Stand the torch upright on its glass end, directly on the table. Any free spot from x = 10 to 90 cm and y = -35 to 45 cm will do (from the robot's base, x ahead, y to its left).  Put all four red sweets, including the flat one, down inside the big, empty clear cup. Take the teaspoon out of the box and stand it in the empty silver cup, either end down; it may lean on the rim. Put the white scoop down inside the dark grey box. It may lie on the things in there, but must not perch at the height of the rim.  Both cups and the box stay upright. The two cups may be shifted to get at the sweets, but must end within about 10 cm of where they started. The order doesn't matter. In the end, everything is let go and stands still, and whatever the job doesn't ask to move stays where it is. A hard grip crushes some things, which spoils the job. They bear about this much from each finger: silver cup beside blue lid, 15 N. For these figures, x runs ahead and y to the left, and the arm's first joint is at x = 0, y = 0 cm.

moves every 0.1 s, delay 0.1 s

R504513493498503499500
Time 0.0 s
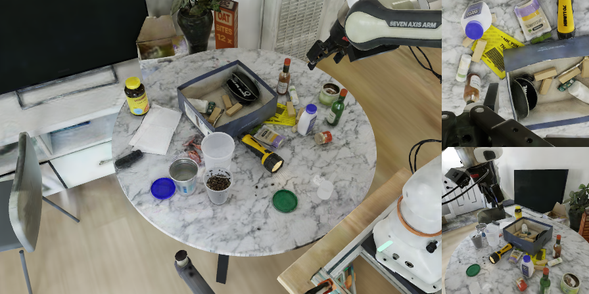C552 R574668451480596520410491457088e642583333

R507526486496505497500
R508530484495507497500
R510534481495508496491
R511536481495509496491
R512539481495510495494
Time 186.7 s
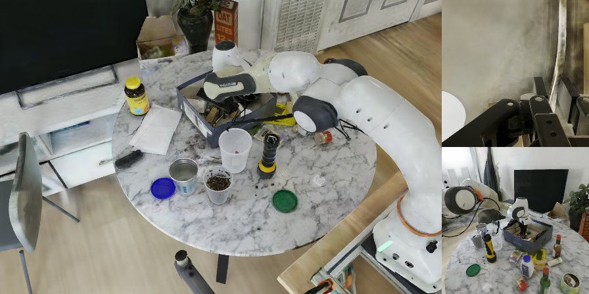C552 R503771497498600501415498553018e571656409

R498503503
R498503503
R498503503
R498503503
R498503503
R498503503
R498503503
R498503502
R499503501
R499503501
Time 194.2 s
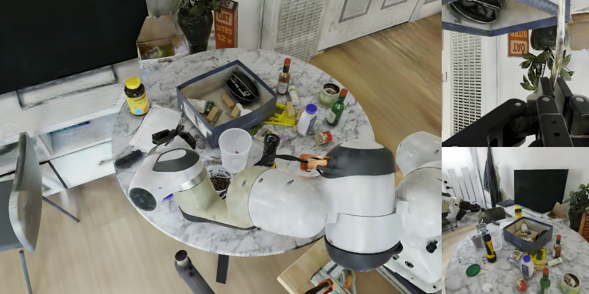C552 R470707426514537592401499516009e559632319

R513503496497506498491
R514501498497506498491
R514500500497505498491
R514500501497505498491
R515500501497505498491
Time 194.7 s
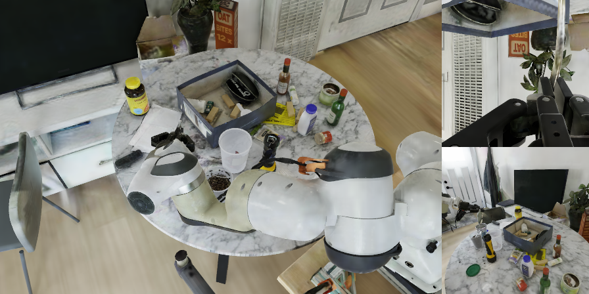C552 R470708424515536592401498517009e559633318

R515500501497505499491
R515500501497505499491
R515500501497505499491
R515500501496505498491
R515500501496505498491
R512500501496504498491
R511500500497503498491
R510500500497503498491
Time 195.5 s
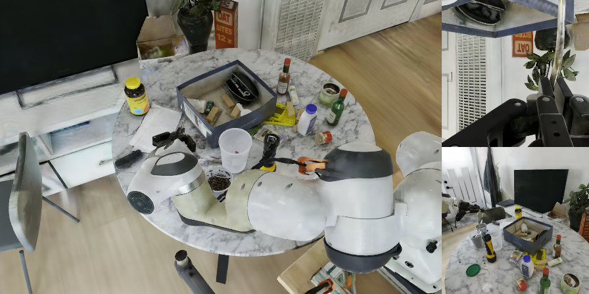C552 R471708425517536592402498518009e559633318

R510500500497503498491
R510500500497503498491
R510500500497503498491
R510500500497503498491
R508500500496502499491
R506500500496501499491
R504500500497500499491
R504500499497500499491
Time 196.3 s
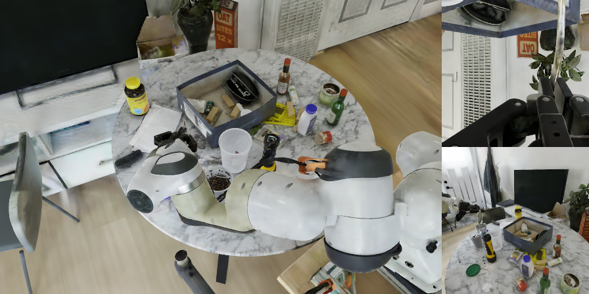C552 R473708425519537591402499521009e559633319

R504501499497500499491
R504501499497500499491
R504501499497500499491
R504501499497500499491
R504500499497500499491
R504500499497500499491
R504500500
R504501500
R503501500
R503502500
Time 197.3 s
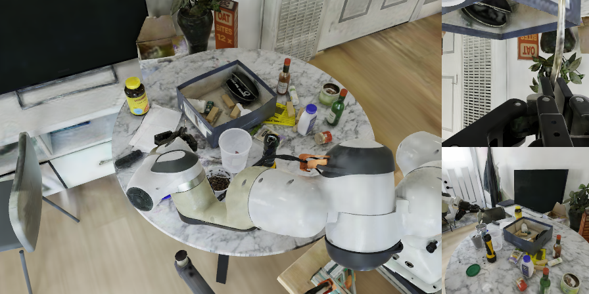C552 R473708425519538591402499521009e559632319

R503501500
R502515497
R502528495
R501540493
R499546493
R497537497
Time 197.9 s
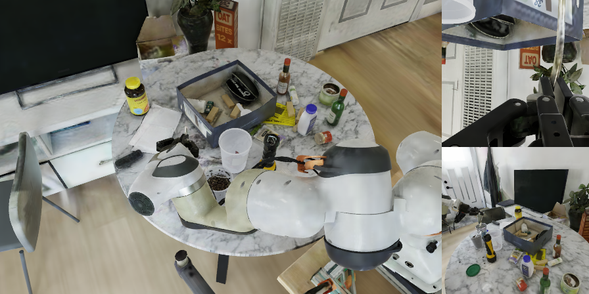C552 R474715422520541589402502521009e558633319

R494539498503500502491
R491538499503499502491
R490535500503499502491
R490532501504499503491
R490528502504499503491
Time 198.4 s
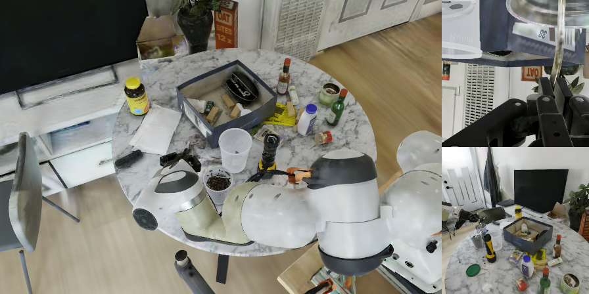C552 R475729419521541589402503521009e556640319

R491524502503499503491
R491521502503499503491
R492518503503500503491
R492516503503500503491
R493515504503500502491
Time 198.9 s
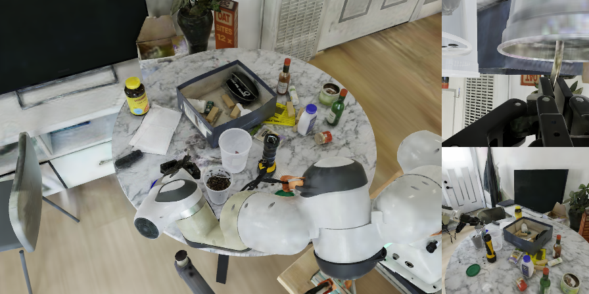C552 R474736418520540589402503521009e555645319

R494514504503500502491
R495514503503500502491
R495512503503500502491
R495509503503500502491
R496507504503500502491
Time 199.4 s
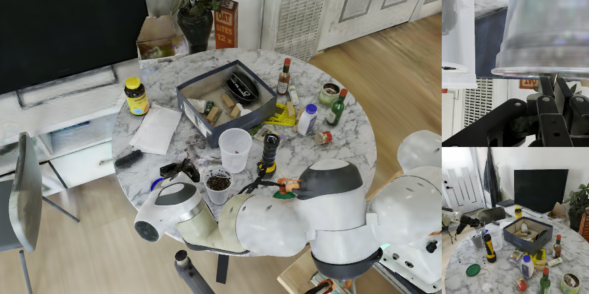C552 R474739417520541589402503521009e554647320

R496505504503500502491
R497505505503500502491
R497505505503500502491
R497505505503500502491
R497505505503500502491
R496504504503500502491
R496504504
R497502503
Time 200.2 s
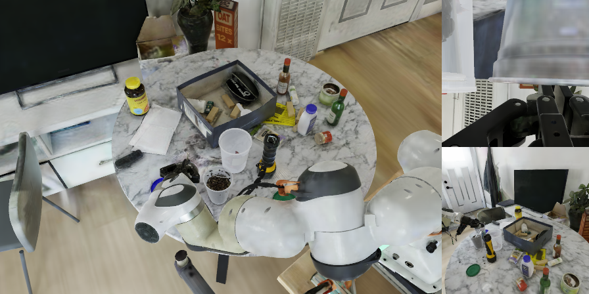C552 R473740417520540590402502521009e554649320

R497500503
R498499502
R498499502
R498499502
R498499502
R498499502
R498499502
R498499502
R498499502
R499499502
R499498502
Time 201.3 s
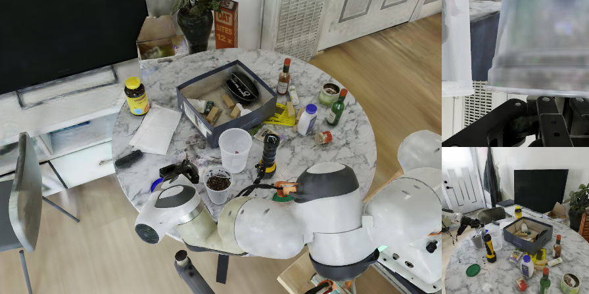C552 R473741418520539590402501521009e553650320

R500498501
R500498501
R500498501
R500498501500500500515
R500498501500500500515
R500498501500500500515
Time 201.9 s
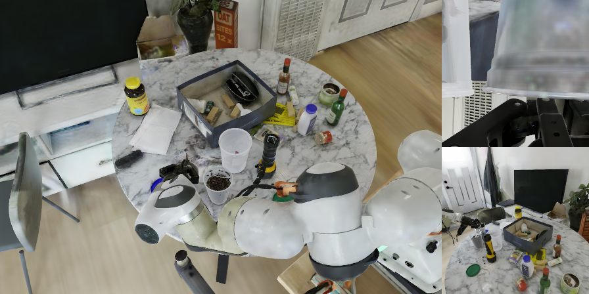C552 R473741418519539590402501521014e553650320

R500498501500500500505
R500498501
hold
hold
hold
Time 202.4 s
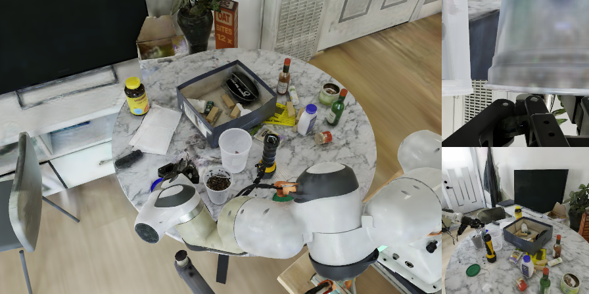C552 R473741418519539590402500521024e553650320

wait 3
R499493494
R498487489
R497479483
R498473478498500500500
R499466472492500501500
R500460469486500501500
R503455467480501502500
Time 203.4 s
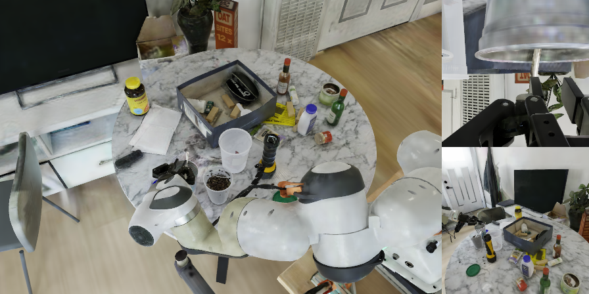C552 R469734413517541590402498520024e555645319

R506452466477501502500
R508455466476501502500
R510460466476500501500
R513477472482500500500
R515492479488500498500
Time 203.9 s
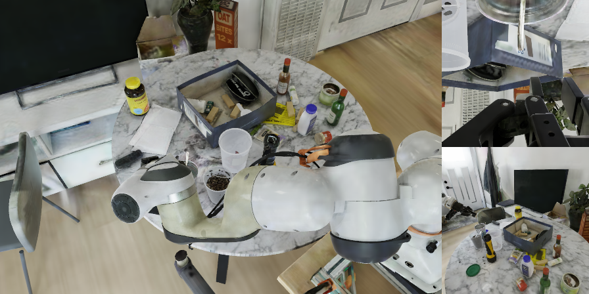C552 R465716404515560578402497521024e560627321

R515503486493500497500
R513508490495499497500
R511508492496499497500
R510506493497499498500
R508504493497499498500
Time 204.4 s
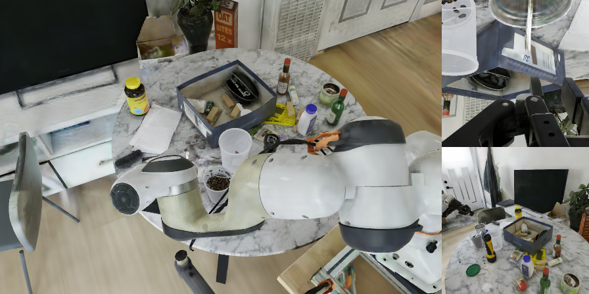C552 R467714401515565575402498522024e562622323

R508503494497499498500
R507503493497499498500
R507503493497499498500
R507503493497499498500
R507503494497499498500
R507503494497499498500
R507502494497499499500
R506501495497499499500
R506501495
R506501495
R506501495
R505501495
R505501495
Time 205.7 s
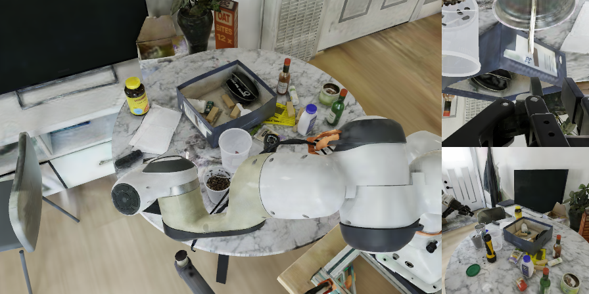C552 R467715401516565574402499521024e563621323

R505501495
R505501495
R505501495
R505501495
R504501496
R503500497
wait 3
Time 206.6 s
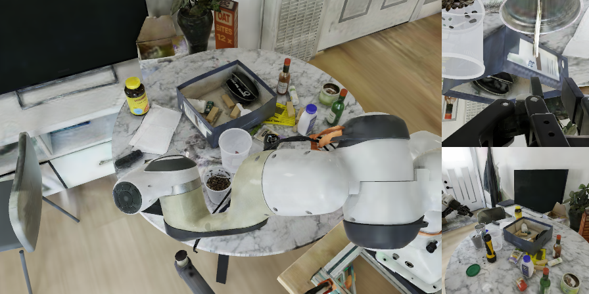C552 R469715399516567573402501521024e563620323

hold
hold
hold
hold
hold
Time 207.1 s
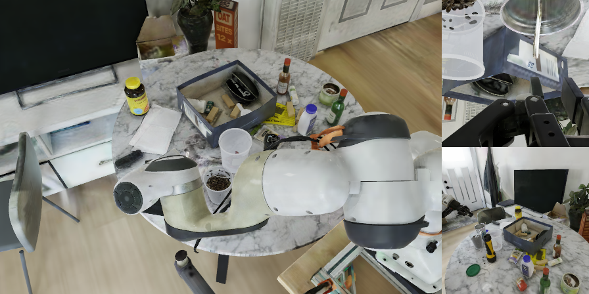C552 R469715399516567572402501521024e564620323

hold
hold
hold
hold
hold
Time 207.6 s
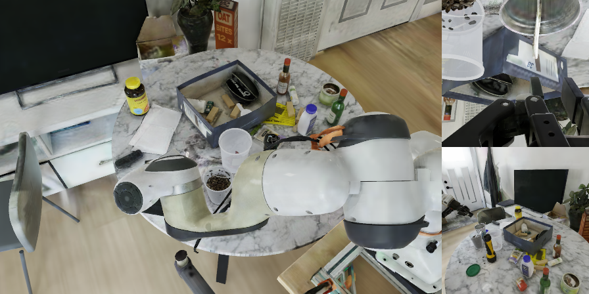C552 R469715399516567572402500521024e564620323

hold
hold
hold
hold
hold
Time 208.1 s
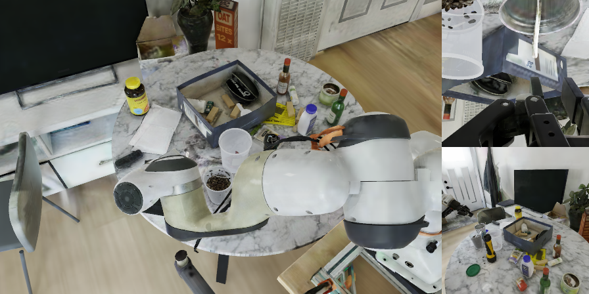C552 R469715399515567573402501520024e564620323

hold
hold
hold
hold
hold
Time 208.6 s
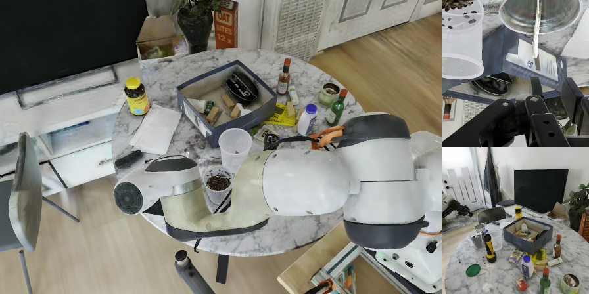C552 R469715399515567573402501520024e564620323

done
